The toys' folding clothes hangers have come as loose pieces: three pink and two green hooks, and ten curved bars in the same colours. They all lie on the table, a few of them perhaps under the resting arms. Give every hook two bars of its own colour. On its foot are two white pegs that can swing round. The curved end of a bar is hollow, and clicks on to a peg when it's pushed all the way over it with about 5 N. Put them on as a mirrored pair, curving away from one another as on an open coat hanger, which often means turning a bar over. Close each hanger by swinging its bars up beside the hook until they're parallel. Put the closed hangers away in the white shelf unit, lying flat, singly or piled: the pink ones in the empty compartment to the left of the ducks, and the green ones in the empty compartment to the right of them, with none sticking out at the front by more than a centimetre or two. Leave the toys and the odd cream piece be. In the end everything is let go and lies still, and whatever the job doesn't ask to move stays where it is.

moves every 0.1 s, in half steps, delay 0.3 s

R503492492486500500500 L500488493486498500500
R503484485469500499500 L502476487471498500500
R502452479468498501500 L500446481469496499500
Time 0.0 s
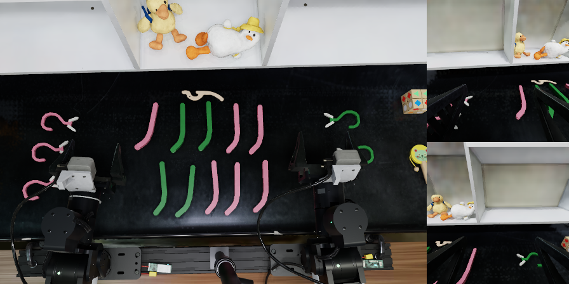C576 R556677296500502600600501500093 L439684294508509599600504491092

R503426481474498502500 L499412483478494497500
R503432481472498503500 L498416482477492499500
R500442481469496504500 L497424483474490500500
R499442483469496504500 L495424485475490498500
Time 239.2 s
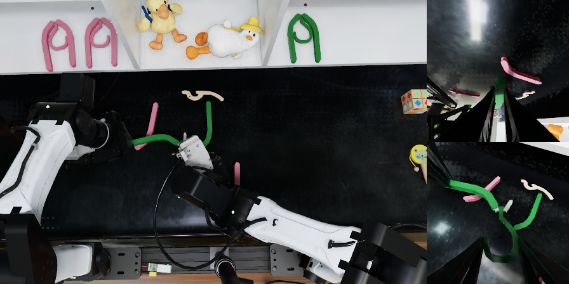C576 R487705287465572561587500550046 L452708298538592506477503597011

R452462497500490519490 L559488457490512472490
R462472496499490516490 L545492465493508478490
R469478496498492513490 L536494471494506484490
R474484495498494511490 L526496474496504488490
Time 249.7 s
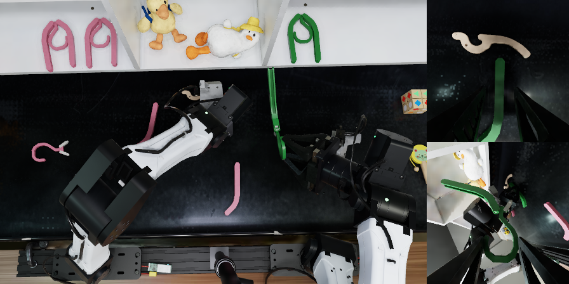C576 R535676289426544552511583445046 L498723320497590544600502504040

L500498500500500500490
L500498500500500500490
L500498500500500500490
hold
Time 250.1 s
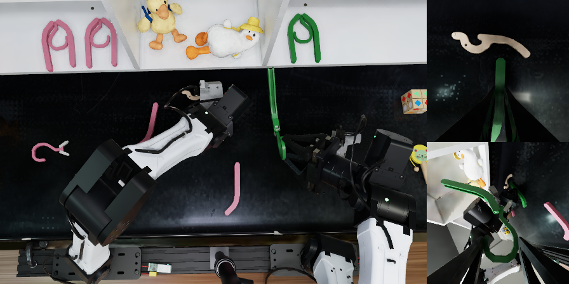C576 R535676289426544552511583445046 L498723320497590544600502503011

hold
L500474500
L500450500
L496444499493490488490
L491440499487482477490
L488444497480474468490
L479452498478466464490
L479458496476462463490
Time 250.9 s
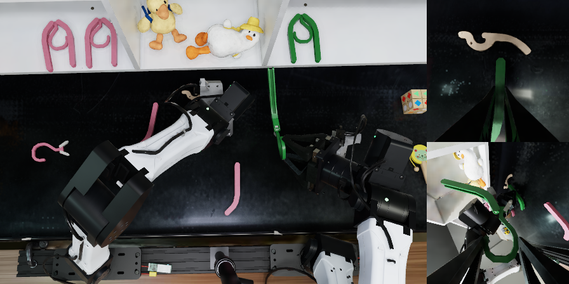C576 R535676289426544552511583445046 L498720318495592539600503504011

L479460491475462465490
L482460491475462465490
L481460492475460465490
R472490499502498501490 L482462491475460465490
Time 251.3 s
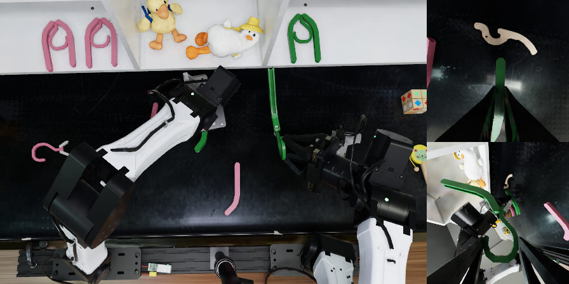C576 R535676289426544552511583445046 L493715317502597526598493519011

R445480497502496501490 L482462491475460465490
R425476491498494503490 L481462490475458465490
R421484486491498506490 L481462490476458467490
R426494489487502506490 L481462490476458467490
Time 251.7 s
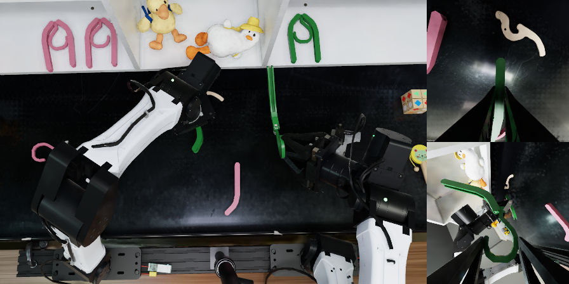C576 R533674290426543552512584448046 L489712315512598513591484539011

R429498492485504505490 L482464488476458467490
R431502495484506502490 L482466488474458466490
R431496500488508500490 L479468484473458468490
R431488503493508500490 L478472479470460469490
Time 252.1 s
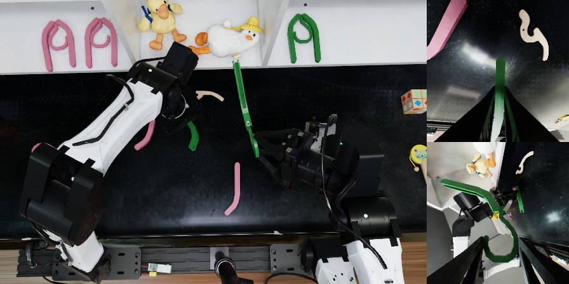C576 R518667288421539547515587454046 L485709314523597503579480558011

R432478508497508501490 L478476476469460470490
R431472510500508500490 L477478473469460470490
R430470509502506501490 L477482470468458469490
R428468508503504502490 L477482470468458469490
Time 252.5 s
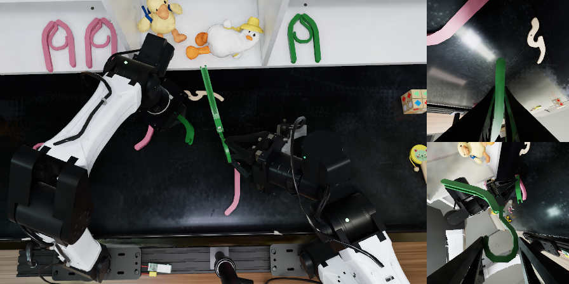C576 R505665285418540542517586451046 L481705313536593498562478575011

R428470508502504501490 L478482469466458468490
R426464507503502502490 L479480470466460468490
R425464505506502502490 L479480470466460468490
R426466504506502502490 L481478471469460467490
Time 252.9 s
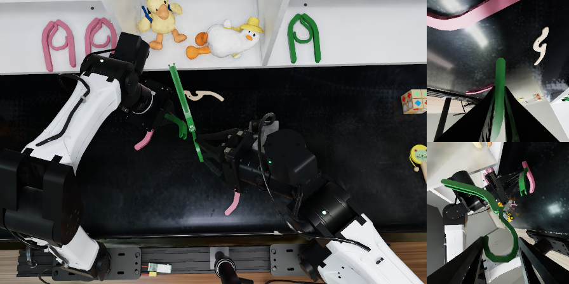C576 R492661285417541539519585451046 L477703312548587494543482588011

R425466501506500502490 L481478471467458466490
R434468502505500503490 L481478471468458465490
R438470503505500503490 L482478473468460465490
R450474500505498503490 L482478473468460465490
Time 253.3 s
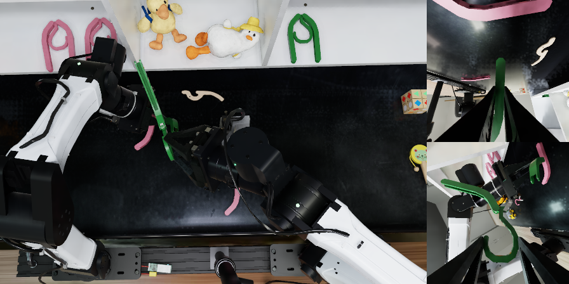C576 R479657284416540537521586453046 L472701309561579493523490597011

R455476499507498504490 L482476476469460463490
R463480497507496504490 L482474476470460461490
R466482497505496503490 L482474476470462461490
R471486497505494503490 L484472477471462460490
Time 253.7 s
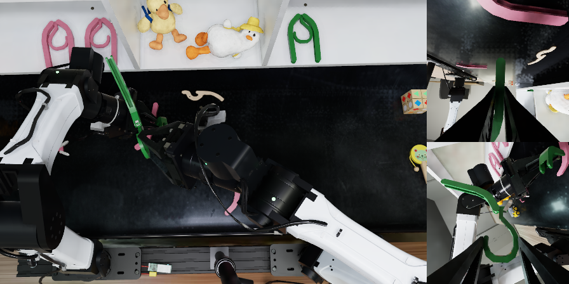C576 R469653284415539535521587455046 L468699307572569496503502600011

R474484495505494503490 L483472479471462460490
R476486493505494503490 L483472479473462458490
R474486492506496502490 L482470481473462458490
R475486491506496502490 L483470479478466464490
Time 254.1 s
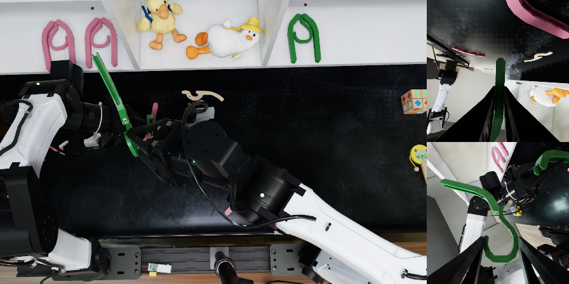C576 R465651285414538534521587456046 L464697304582557502486516598011

R475488491 L481468478484472473490
R483490493 L483470479490478479490
R488492497 L484474480494482484490
R491492499 L488480478492486487490
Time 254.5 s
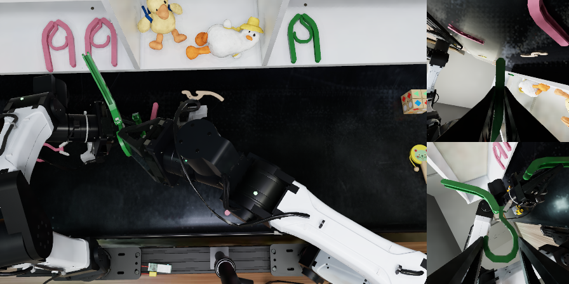C576 R462650285413537532521588457046 L460694303588545512472529592011

R492492497 L494486480493488488490
R492494497 L496486481493490488490
R492494497 L496486481492490490490
R494496498 L496482481494490491490
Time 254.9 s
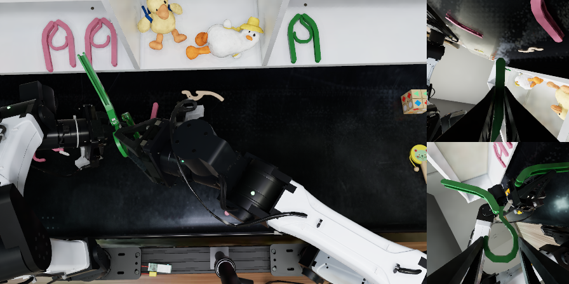C576 R461649284413537532521588457046 L457690302589542518467530589011

R496496499 L496480481495490489490
L498488482492492490490
L501494484492492490490
L502498487494494491490
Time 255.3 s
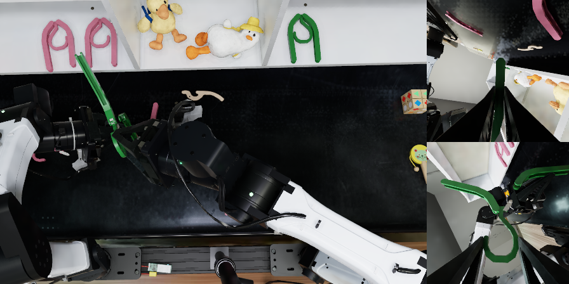C576 R460649284413536532521588458046 L456688301588542521465530589011

L502498487494494491490
L500498488494494491490
L500498488494494491490
L501496491496496492490
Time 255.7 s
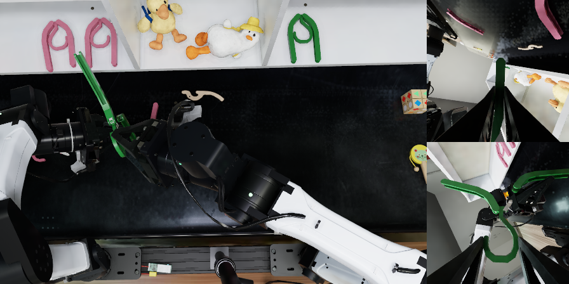C576 R460649284413536533521589459046 L456687300588542521464531588011

L502496494497498493490
L502498497
hold
hold
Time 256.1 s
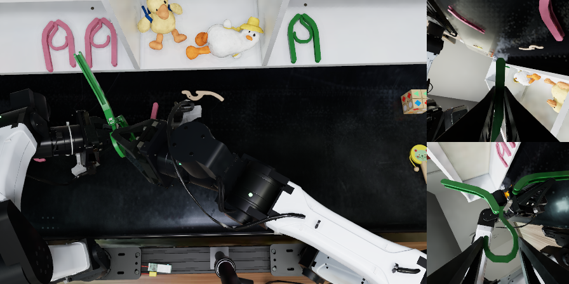C576 R460649284413536533521589459046 L456687299589540522463533587011

hold
hold
L499494494504500501490
L497488491509500501490
